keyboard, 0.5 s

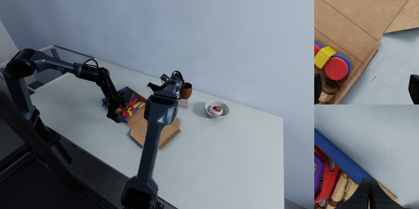R -14 583 705, -46 78 42, 79 57 -21, 0. L -183 573 567, 19 98 5, -17 8 -98, 95. Camera 657, 0 67 74, 100 0 0

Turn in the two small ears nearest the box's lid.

R> d1 f2 L> a2 f5 s12 k1 e4 j1 x1
